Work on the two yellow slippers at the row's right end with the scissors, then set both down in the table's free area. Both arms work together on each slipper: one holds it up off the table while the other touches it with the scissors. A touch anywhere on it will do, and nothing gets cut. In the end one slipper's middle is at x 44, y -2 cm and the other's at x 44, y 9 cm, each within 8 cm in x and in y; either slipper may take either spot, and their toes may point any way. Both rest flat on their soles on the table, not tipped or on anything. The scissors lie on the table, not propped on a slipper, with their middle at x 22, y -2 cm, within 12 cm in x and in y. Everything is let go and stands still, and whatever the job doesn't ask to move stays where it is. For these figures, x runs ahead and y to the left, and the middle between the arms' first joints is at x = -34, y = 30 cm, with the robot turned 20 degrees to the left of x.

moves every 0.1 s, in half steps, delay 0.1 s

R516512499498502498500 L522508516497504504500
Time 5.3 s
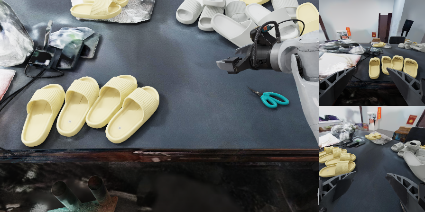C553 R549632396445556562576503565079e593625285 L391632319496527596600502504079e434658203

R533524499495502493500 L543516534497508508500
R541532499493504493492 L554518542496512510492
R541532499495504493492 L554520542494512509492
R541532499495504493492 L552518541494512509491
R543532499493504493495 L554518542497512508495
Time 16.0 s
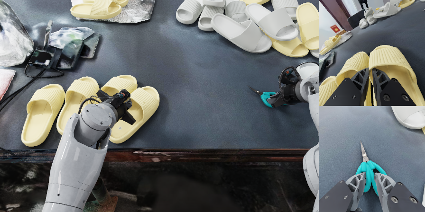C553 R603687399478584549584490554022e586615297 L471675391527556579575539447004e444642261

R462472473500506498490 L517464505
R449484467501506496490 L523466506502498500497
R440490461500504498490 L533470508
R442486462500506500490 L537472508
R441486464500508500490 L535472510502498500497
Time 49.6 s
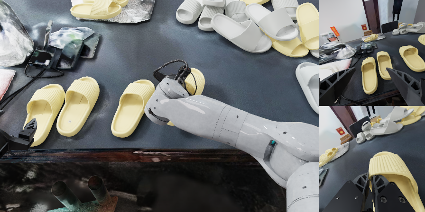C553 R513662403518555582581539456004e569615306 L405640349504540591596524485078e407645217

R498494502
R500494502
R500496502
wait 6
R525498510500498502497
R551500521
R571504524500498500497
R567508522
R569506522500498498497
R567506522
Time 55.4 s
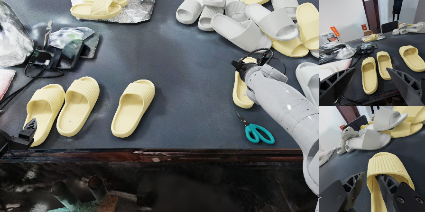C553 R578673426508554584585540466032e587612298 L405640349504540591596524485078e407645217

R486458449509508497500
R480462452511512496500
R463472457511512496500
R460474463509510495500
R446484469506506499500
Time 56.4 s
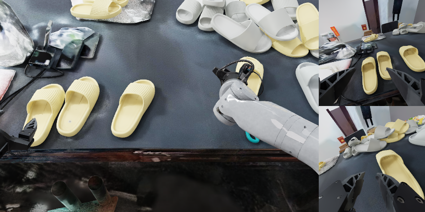C553 R558663409522545587582540458032e592612294 L405640349504540591596524485078e407645217

R424494483500500502500e471524513
R424494483e469526513
R424500481499500504500
R426500481
R424496483
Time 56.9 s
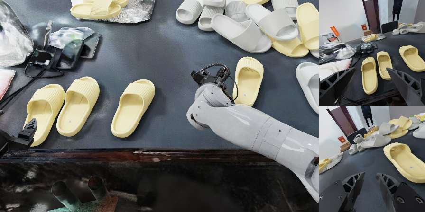C553 R541663404523545586581540457032e584617297 L405640349504540591596524485078e407645217

R424494483499498504500
R426494483
R428492484
R426494483
R428494484502500502500
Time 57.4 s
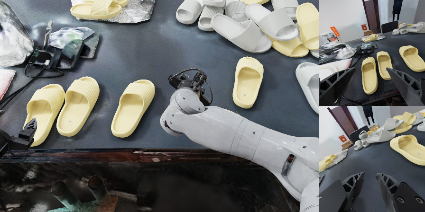C553 R524662400522546586581541457032e576620301 L405640349504540591596524485078e407645217

R430496484e450520510
R428496484500500502500e448520509
R428500480
R430498482497500504500
R430494484
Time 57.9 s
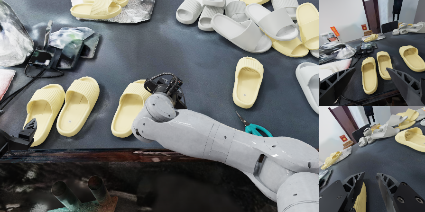C553 R505662394522547586580542457032e561624304 L405640349504540591596524485078e407645217

R432494484
R430496484
R430496484500502502500
R430494482e434512495
R430494482e435512491
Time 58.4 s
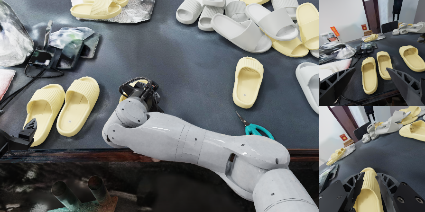C553 R489662391522547586579543456032e548625305 L405640349504540591596524485078e407645217

R432502480
R440500484
R459496491
R466496494500502502500
R470498497
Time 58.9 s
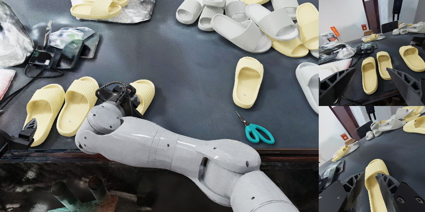C553 R475662386522548585579543456032e535626304 L405640349504540591596524485078e407645217

R468496497e467506488
R476498498e474508487
R487506496
R492506501
R491506505
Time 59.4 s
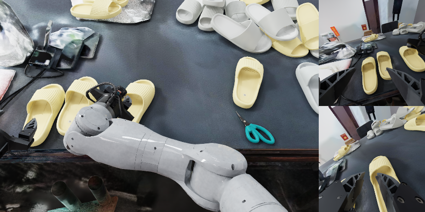C553 R469662386522548585578543455032e528627302 L405640349504540591596524485078e407645217

R489506506
R491506507
R491506507
R493504507
R495498503
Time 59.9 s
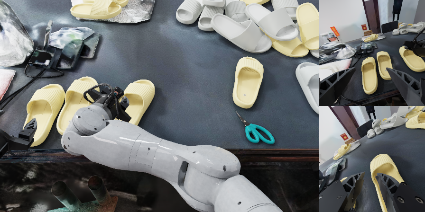C553 R466665387522548585578543455032e525627301 L405640349504540591596524485078e407645217

R500496502e499506494
R500496502e499508494
hold
hold
hold
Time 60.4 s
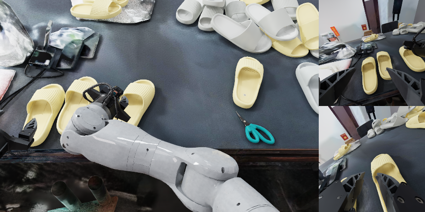C553 R466664387522548585578543455032e524627300 L405640349504540591596524485078e407645217

hold
R502518511495494503500
R502536523491486507500
R511542528491488507500
R512538526491492505500
R510534526493496503500
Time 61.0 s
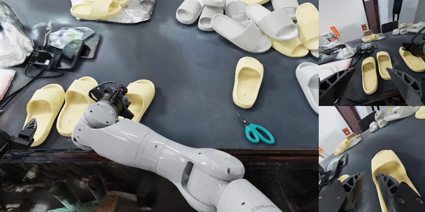C553 R466672392512554584580544460032e526629300 L405640349504540591596524485078e407645217

R509528528
R508524526
R506518527
R503508519500500500467
R501498506500500500467
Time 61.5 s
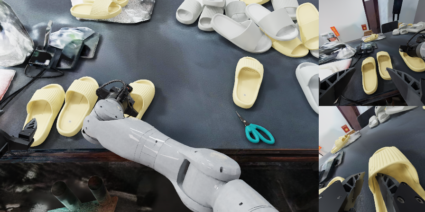C553 R468678398511555583580544460019e525628300 L405640349504540591596524485078e407645217

R498496502500500500481
R500496500500500500495
R500496502500500500495
R500496502500500502495
R506476503
R511456506
R520448514
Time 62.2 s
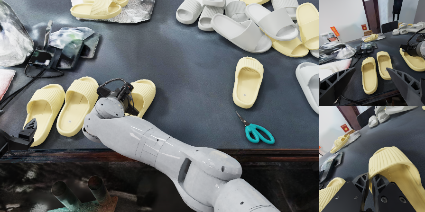C553 R469676398511555582580544460005e526628300 L405640349504540591596524485078e407645217

R528450517
R537454519
R539456519
R524470514e518504501
R507486507e503506496
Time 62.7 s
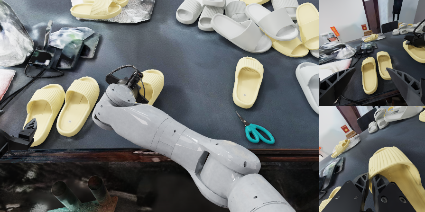C553 R477665403511554583580544460005e534627303 L405640349504540591596524485078e407645217

R496500497
R496498497
R496496499
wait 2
R527498511
R553500521500498500496
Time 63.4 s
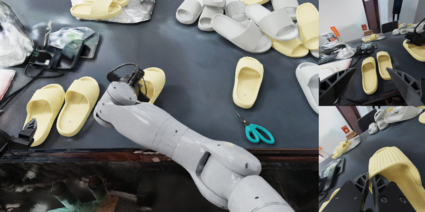C553 R478665403510555583580545461005e537628303 L405640349504540591596524485078e407645217

R572502528500498500496
R571502526
R569500526500498500496
R569500526500496500496
R569500526
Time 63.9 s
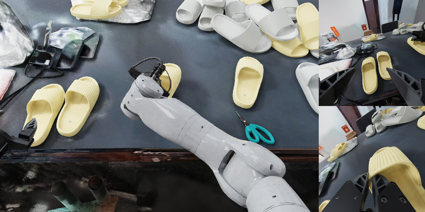C553 R495666410508555583582544463005e549628303 L405640349504540591596524485078e407645217

R571500526502498500496
R569500526
R571502524500498500496e536506490
R569500524e534504490
R571502524
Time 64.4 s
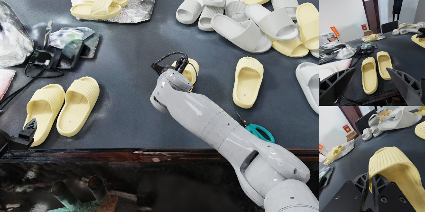C553 R512666416506555583582545465005e560628302 L405640349504540591596524485078e407645217

R571500526500498500496
R573502526
R575502527500500500496
R573502526500498500496
R571504524
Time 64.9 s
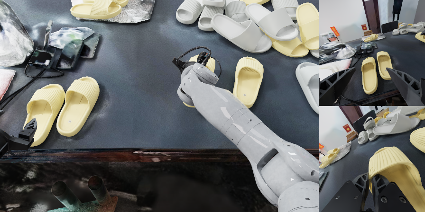C553 R529667423503555583583545468005e567626301 L405640349504540591596524485078e407645217

R567508524
R555514522500500500496
R546514518
R533508512
R523510510
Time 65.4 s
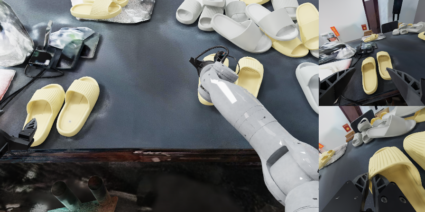C553 R542671427503555583584544468005e570625301 L405640349504540591596524485078e407645217

R517512509
R515514507
R509510506
R507508505
R503508505
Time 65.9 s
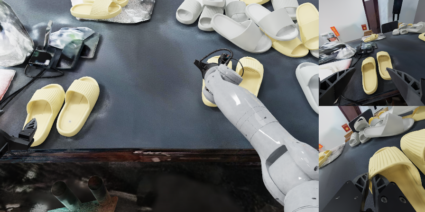C553 R545675428503555583583545468005e569625301 L405640349504540591596524485078e407645217

R503508505
R504510503
R504504503
R502502502502498500530
R500500502502498500530
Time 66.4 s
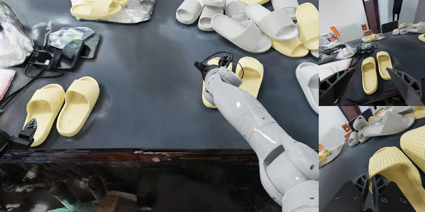C553 R545677429502555584583545469013e568625301 L405640349504540591596524485078e407645217

R504502501500500500521
R504502499
hold
hold
R500480476
R500458451
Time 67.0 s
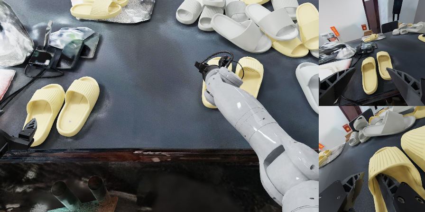C553 R545676427502555583583545468033e571625300 L405640349504540591596524485078e407645217

R499440447
R496434451
R497420459502500500521
R498412465502500500521
R496406473502498500535
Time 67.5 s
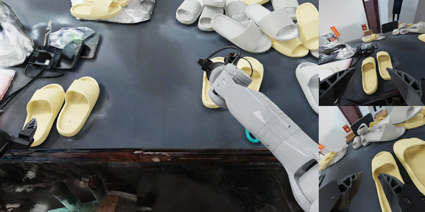C553 R545658415503555583583545467052e584623294 L405640349504540591596524485078e407645217

R498404477500498500526
R498438489502500500514e506494499
R498472502e498504498
R496502497
hold
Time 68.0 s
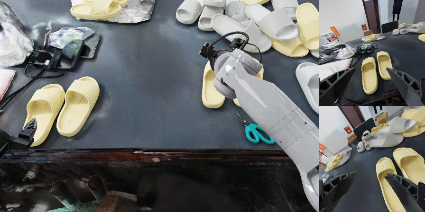C553 R545646412502555584583545468077e587621293 L405640349504540591596524485078e407645217

hold
hold
hold
hold
hold
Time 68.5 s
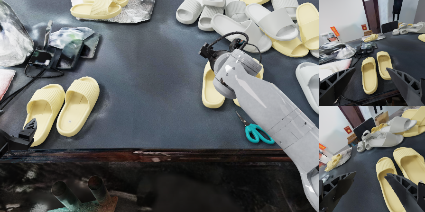C553 R545646412502555584583545468077e587621293 L405640349504540591596524485078e407645217

hold
hold
hold
hold
hold
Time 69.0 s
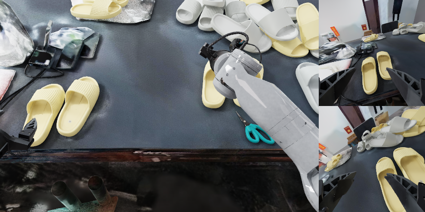C553 R545646412502555584583545468077e587621293 L405640349504540591596524485078e407645217

hold
hold
hold
hold
hold
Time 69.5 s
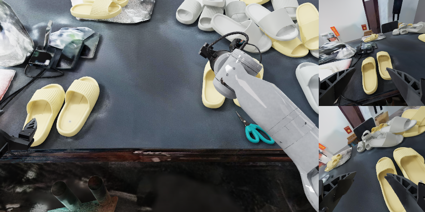C553 R545646412502555584583545468077e587621293 L405640349504540591596524485078e407645217

done
